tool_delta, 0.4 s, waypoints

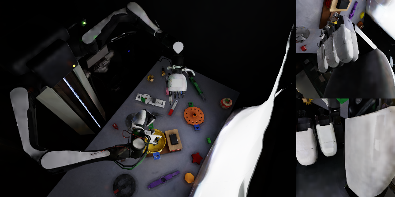R 18 845 301, 49 87 10, 20 1 -98, 32, tips 9 98 78, 9 41 84, 20 75 15, 38 74 5, 55 71 -2. L 126 771 467, -35 94 2, 8 5 -100, 94, tips 17 -130 77, 16 -11 80, 18 -72 14, 37 -71 3, 52 -70 -6. Camera 951, 0 87 49, 100 0 0

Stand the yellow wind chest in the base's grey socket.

R495500504500499500468t500500500
